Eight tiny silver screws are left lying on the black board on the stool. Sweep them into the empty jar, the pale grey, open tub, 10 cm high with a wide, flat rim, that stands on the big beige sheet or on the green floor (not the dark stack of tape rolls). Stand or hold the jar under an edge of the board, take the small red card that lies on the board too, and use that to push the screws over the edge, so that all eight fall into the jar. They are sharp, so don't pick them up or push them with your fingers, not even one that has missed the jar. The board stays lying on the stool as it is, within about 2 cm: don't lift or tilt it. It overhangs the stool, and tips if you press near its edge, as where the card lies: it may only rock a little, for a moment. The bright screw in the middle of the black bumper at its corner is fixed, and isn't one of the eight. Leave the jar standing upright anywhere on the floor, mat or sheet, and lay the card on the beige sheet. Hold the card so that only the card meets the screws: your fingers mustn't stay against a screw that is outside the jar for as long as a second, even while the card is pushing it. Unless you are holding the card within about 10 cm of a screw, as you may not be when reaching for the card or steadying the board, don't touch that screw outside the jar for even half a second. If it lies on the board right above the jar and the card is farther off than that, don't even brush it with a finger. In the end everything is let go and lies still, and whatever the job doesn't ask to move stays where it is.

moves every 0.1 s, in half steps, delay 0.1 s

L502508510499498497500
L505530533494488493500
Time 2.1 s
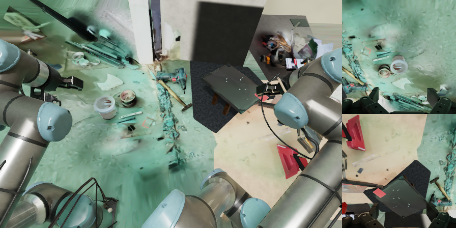C555 R593643372500588548400499501088 L411642374502587549400503499087

L511564567489476486500
L511610604482460476500
L508658636475446469500
L498706656471432462500
L494674623475444469500
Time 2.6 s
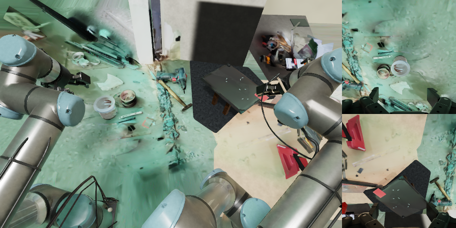C555 R593643372500588548400499501088 L412653385503590543402511484087

L482704620474438466500
L469732609471432462500
L472688584478446472500
L463714575475440469500
L456724561475438469500
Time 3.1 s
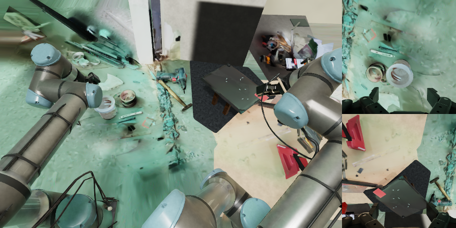C555 R593643372500588548400499501088 L410684403507595532416523451087

L451732548473436468500
L454716534474440470500
L461672517480452477500
L474616508485468484500
L484568501491480491500
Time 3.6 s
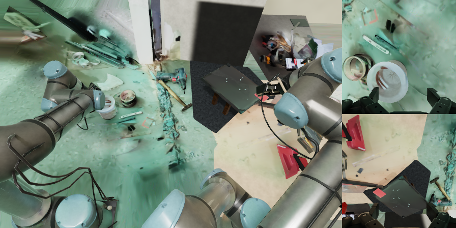C555 R593643372500588548400499501088 L403715410514596523438526426087

L491536500495490496500
L496518500
L498508499
L498504499
hold
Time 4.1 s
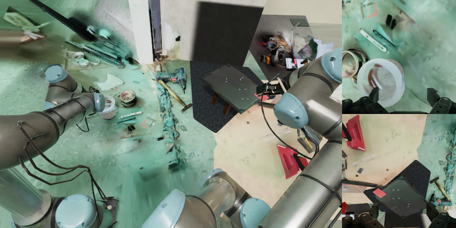C555 R593643372500588548400499501088 L402721411515597521443525422087

hold
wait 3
L503508503500500500491
L506516505500500500491
L509526509500500500481
L510532511500500500481
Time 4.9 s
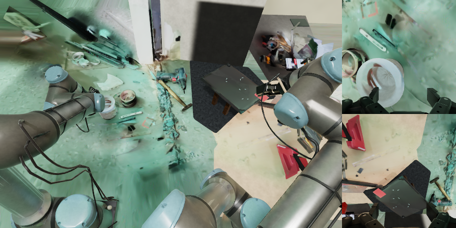C555 R593643372500588548400499501088 L402722411515597521444525421085

L512536512500500500474
L510538511500500500479
L508538510500500500475
L509538509500500500480
L507532508500500500476
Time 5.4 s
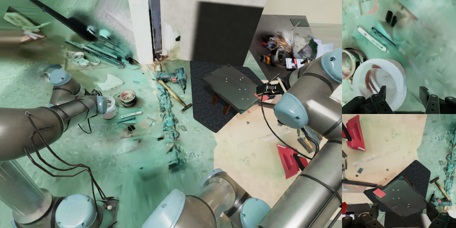C555 R593643372500588548400499501088 L403728412515597521444526421061

L506526505500500500482
L505516504500500500463
L504510502500500500468
L502504501500502500460
L502502501500502500460
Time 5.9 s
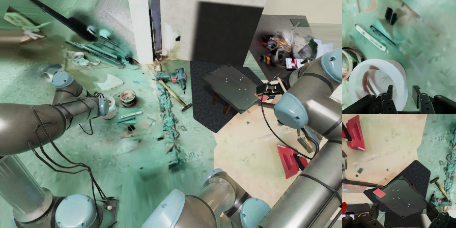C555 R593643372500588548400499501088 L404731413515597521444526421036

L502500501500502500467
L502500501500500500478
L502490501500500500478
L502482501500500500478
L502470501
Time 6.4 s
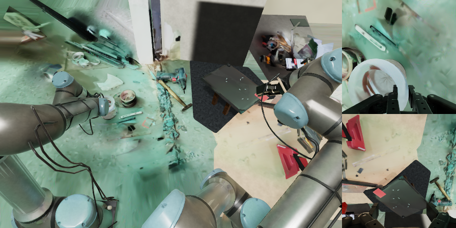C555 R593643372500588548400499501088 L404731413515597521444526421022

L501458503
L501456503
L501454503
L499452502
L499450502
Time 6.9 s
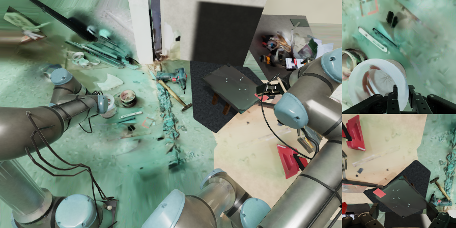C555 R593643372500588548400499501088 L404726413515597520444525421022

L499456502
L499454502
L499452502
L499450502
L499452502
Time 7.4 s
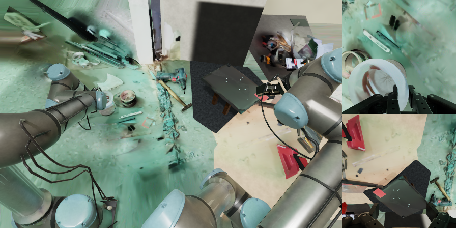C555 R593643372500588548400499501088 L404720413515597520444525421022

L499452502
L499450502
L500448504
L500456504
L499468502
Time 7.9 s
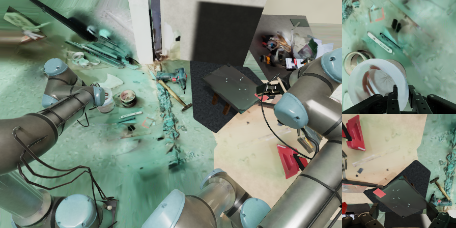C555 R593643372500588548400499501088 L404714413515597520444525421022

L499478502
L499486502
L499490502
L499492502
L499494502
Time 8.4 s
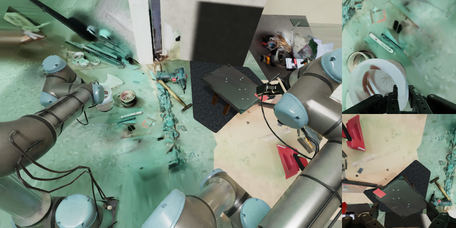C555 R593643372500588548400499501088 L404711413515597520444525421021

L499496502
hold
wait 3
L511502505
L545502523500504500490
L599504548499510502490
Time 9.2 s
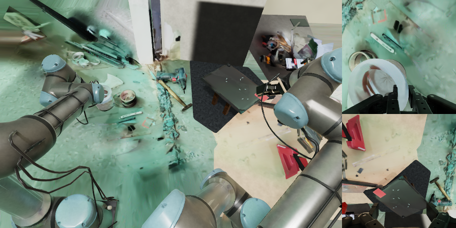C555 R593643372500588548400499501088 L404710413515597521444526421021

L669506574499516502490
L741510589499522502490
L707510572499520502490
L759512569500522500490
L697510545500518500490
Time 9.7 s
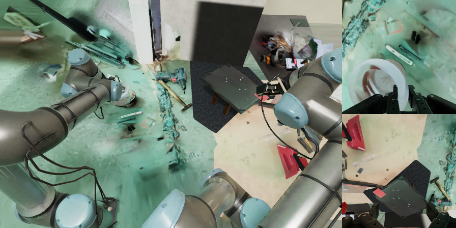C555 R593643372500588548400499501088 L428711424516597519438525426021

L761514541500522500490
L701512527500516500490
L773518516500522500490
L713516506500516500490
L781520489500522500490
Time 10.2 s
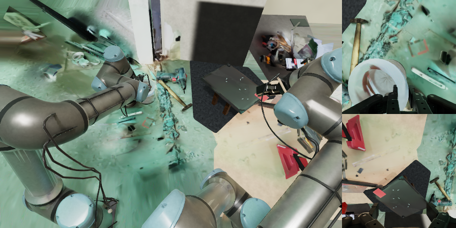C555 R593643372500588548400499501088 L462712430518597518431525433021

L718516486500516500490
L775522462500522500490
L712518466500516500490
L759522439500520500490
L696518448500516500490
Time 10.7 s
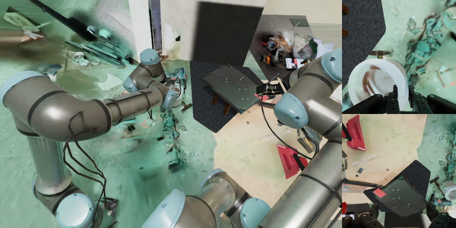C555 R593643372500588548400499501088 L499715427520597516424525440021

L731522424500518500490
L739524408500518500490
L692520424500514500490
L678520420500514500490
L636516435500510500490
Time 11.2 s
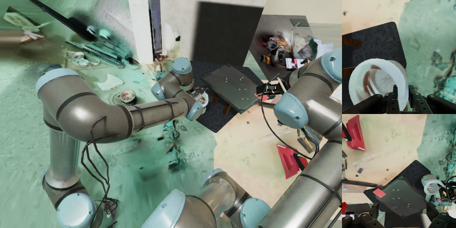C555 R593643372500588548400499501088 L532718417521597514420525446021

L593512451500508500490
L559508468
L533506482
L518504491
L509504495
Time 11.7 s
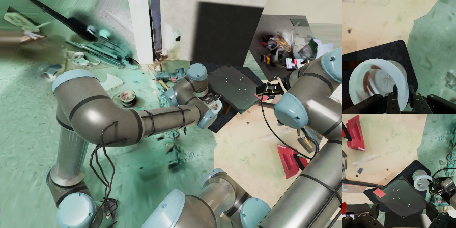C555 R593643372500588548400499501088 L546719410522597513418526449021

L503504497
L503502499
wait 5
L506500505
L516502512
L523504517
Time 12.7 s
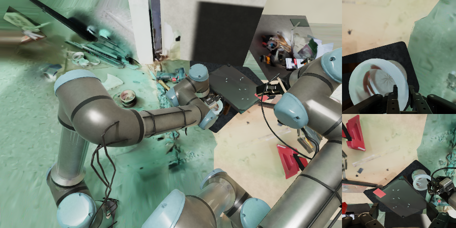C555 R593643372500588548400499501088 L547719410522597513417526450021

L527504522
L526506521
L522506519
L517508515
L511510510
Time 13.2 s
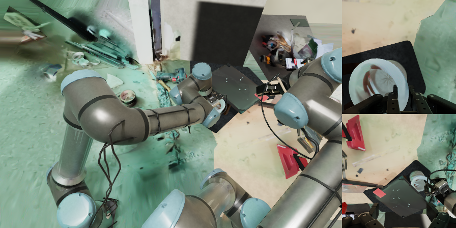C555 R593643372500588548400499501088 L551720412522597513417526450021

L506510505
L503510503
L501506503
L501506503
L500504500500500500514
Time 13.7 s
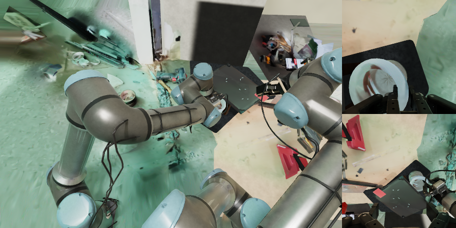C555 R593643372500588548400499501088 L552721413522597513417526450021

L500504500500500500512
L500504500500500500513
L498502499500500500513
L496494498500500500513
L493482497
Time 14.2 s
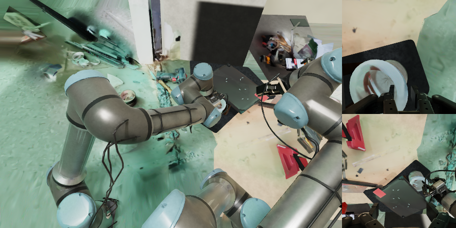C555 R593643372500588548400499501088 L552721414522597514417526450034

L492472494
L488462492
L488456492
L488454492
L489460495
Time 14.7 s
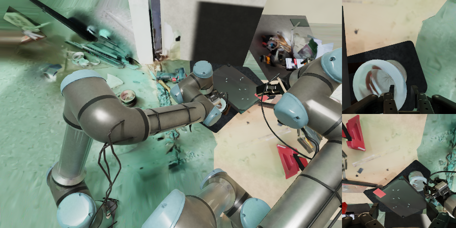C555 R593643372500588548400499501088 L551717413522597514417526450034

L493470497
L496480498
L496488500
L497492501
L497496501
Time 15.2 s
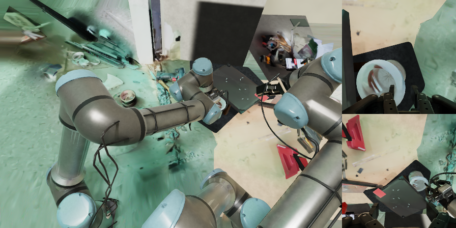C555 R593643372500588548400499501088 L550713412522597513417526450034

hold
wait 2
L489492495
L455466479502500496500
L406434454504500491500
L352406425507500485500
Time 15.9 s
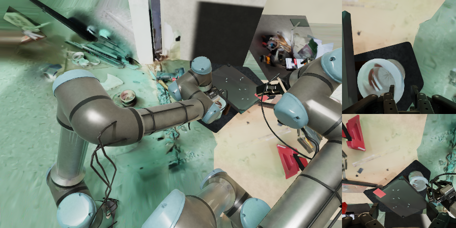C555 R593643372500588548400499501088 L548711412523596514418526450034

L307392397510500483500
L338416412509500486500
L322426398509500485500
L321442393509500485500
L325456392509500485500
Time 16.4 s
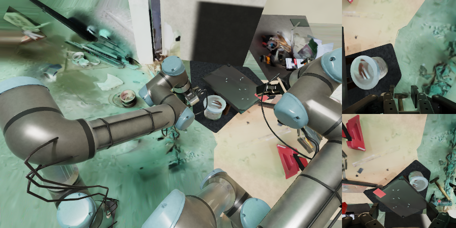C555 R593643372500588548400499501088 L524697399530594518420535451034

L353470408509500486500
L399484433506500492500
L440494459504500495500
L469500477
L485502489
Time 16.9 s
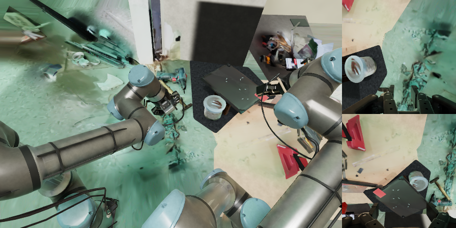C555 R593643372500588548400499501088 L505692387536591522422542453034

L494502495
L496502498
hold
hold
hold
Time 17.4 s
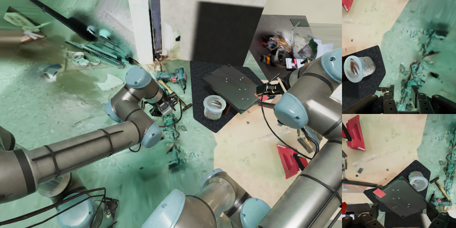C555 R593643372500588548400499501088 L503692386536591522422542453034

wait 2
R503502503499504502500
R506504505497508505500
R511506510496514509500
R516508514494520513500
R520510518493526515500
R525512523493532519500
R529516527492540523500
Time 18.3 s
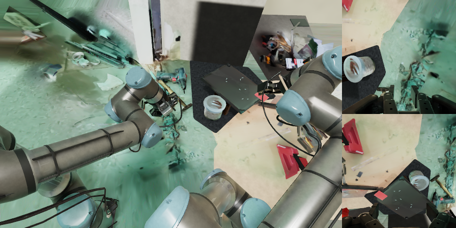C555 R595644374499589546401494509088 L503692386536591522422542453034

R534520531489544524500
R539524536487550527500
R541528539487556529500
R543532544484560530500
R544536547484564530500
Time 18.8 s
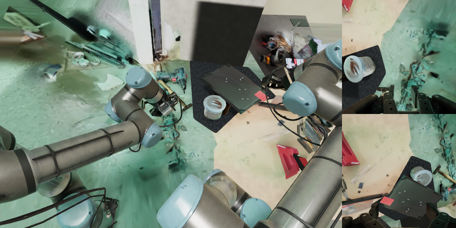C555 R600647378498591541407483533088 L503692386536591522422542453034

R547540550482568529500
R548546553481570531500
R550550554479574530500
R549554556479576530500
R548558558478580527500
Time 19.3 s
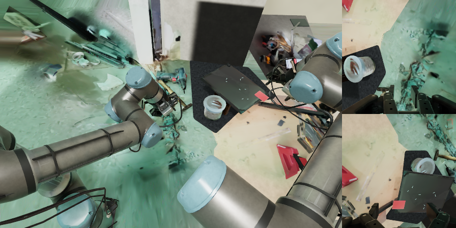C555 R607653386496594533429474565088 L503692386536591522422542453034

R547564559478582527500
R547568561477582525500
R547572561476584524500
R547576561477584522500
R544580562476584520500
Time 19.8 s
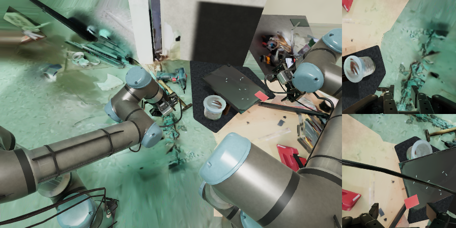C555 R614663394495597524466476591088 L503692386536591522422542453034

R540582561476582518500
R538584560477582516500
R535586558476580513500
R534586555477578511500
R531586552478576510500
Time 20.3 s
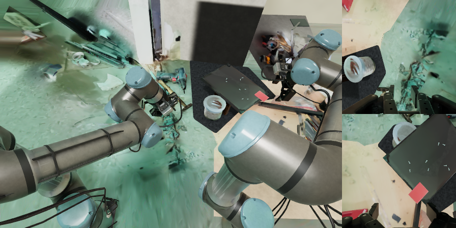C555 R620675403494599514510486599088 L503692386536591522422542453034

R527584550479572508500
R525584547480570506500
R522580543480566504500
R519578540481562502500
R518572537484556501500
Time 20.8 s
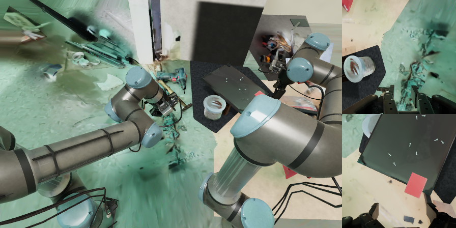C555 R624688410493600506546498589088 L503692386536591522422542453034

R515566534484550501500
R513560530487544500500
R511554525488538501500
R508546521489532499500
R506536516492526498500
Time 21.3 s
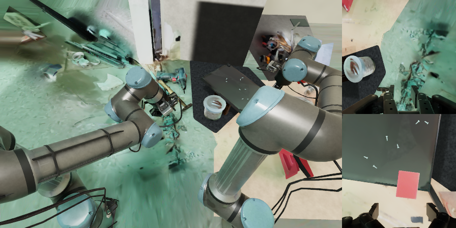C555 R627698415493600499567505574088 L503692386536591522422542453034

R506526511494518499500
R503516508496512498500
R502510505498508499500
R501504503
hold
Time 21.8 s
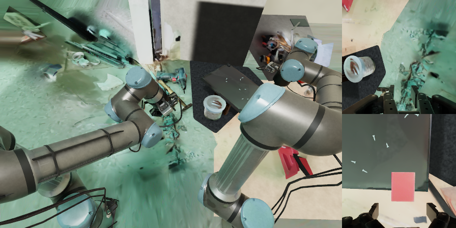C555 R627702417493600497574507567088 L503692386536591522422542453034

hold
hold
R499506502500500500489
R499510502500500500489
R499516502500500500479
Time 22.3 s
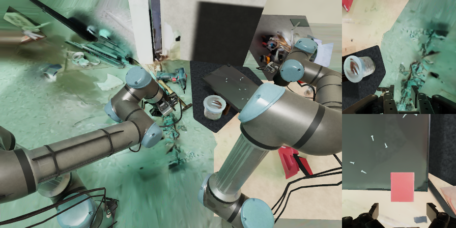C555 R627702417493600497575507566088 L503692386536591522422542453034

R497520501499500502479
R498522499499500502486
R498520499499500502481
R496518498500500500488
R499512497500500500484
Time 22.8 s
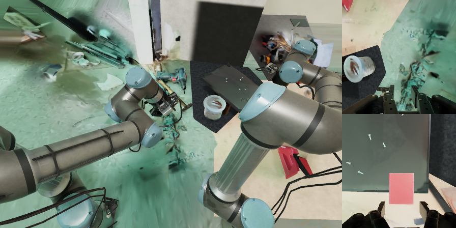C555 R627704417493600497575507566067 L503692386536591522422542453034

R499508497500500500484
R499506497500500500478
R499504497500500500482
R499504497499500502460
R499502497499500502460
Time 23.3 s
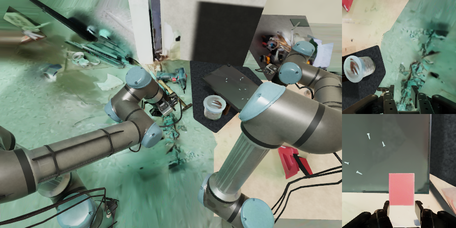C555 R627705417493600497575507566048 L503692386536591522422542453034

R498500499499500502460
R498500499499500502460
R500490500500500500460
R502482501
R504472502
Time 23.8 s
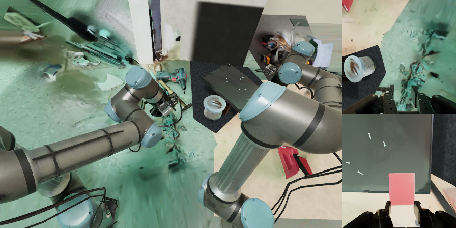C555 R627706417493600497575508566046 L503692386536591522422542453034

R504464502
R504468502
R504474502
R504482502
R504488502
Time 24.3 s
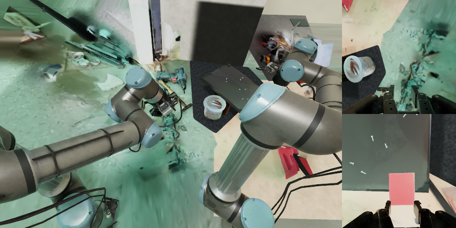C555 R627702417492600496575508566046 L503692386536591522422542453034

R504490502
R504492502
R502494501
hold
hold
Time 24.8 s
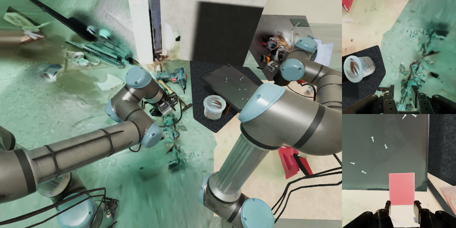C555 R627701417493600497575507566046 L503692386536591522422542453034

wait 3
R498502504500496500490
R498502508501486498490
R496502518503472495490
R495502531502456490490
R492502540504438486490
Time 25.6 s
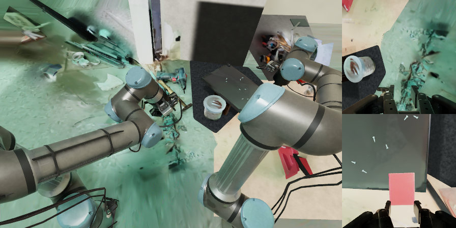C555 R627701418494600497572506569046 L503692386536591522422542453034

R489500552504424482490
R487498560503412479490
R484498568502404477490
R481496570501400474490
R478494571499400473490
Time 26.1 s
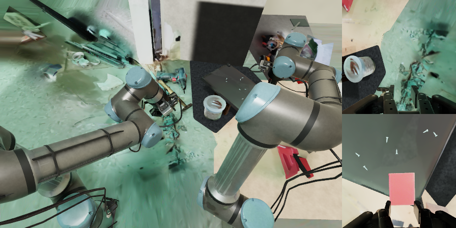C555 R626700425505600499539499592046 L503692386536591522422542453034

R476492571497402474490
R476492566496408476490
R477492560495420478490
R479494550496434480490
R482496538496450485490
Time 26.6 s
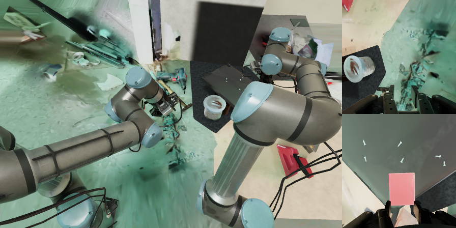C555 R623699436517598504491498600046 L503692386536591522422542453034

R488500525498468490490
R491502514498482495490
R494502508499490497490
R497502503
R498504504
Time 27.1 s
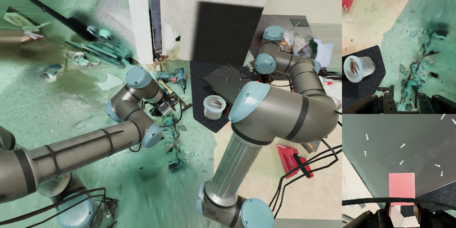C555 R621698439521598506475499597046 L503692386536591522422542453034

R499504502
hold
hold
hold
hold
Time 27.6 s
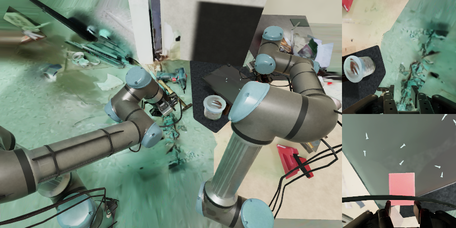C555 R621698440521597506473500596046 L503692386536591522422542453034

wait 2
R500506500
R498514499
R498518499501500498490
R499520497500500496490
R487516494501500494490
R476510491502500492490
R466504488502500492490
R460498486502500492490
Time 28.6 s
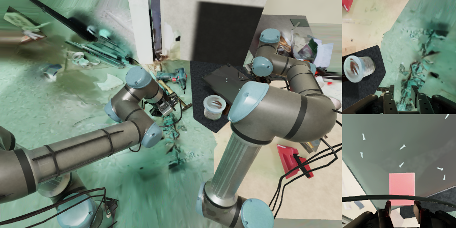C555 R620701439524597507474500597046 L503692386536591522422542453034

R456496486502500492490
R454494485503500495490
R454494485503500495490
R454494485
R455494483503500495490
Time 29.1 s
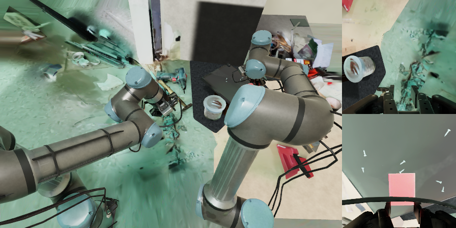C555 R614701438527596507474500597046 L503692386536591522422542453034

R455494483
R453494483501500494490
R452494484501500494490
R452494484
R452494484
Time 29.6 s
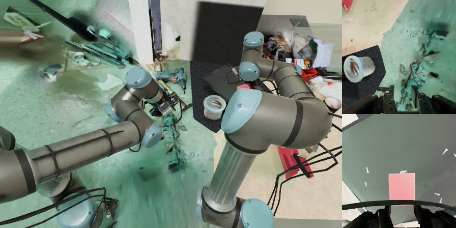C555 R607700435530595508474500597046 L503692386536591522422542453034

R454494485502496496490
R454494485
R453496487501492498490
R452496489501490498490
R452496489501488498490
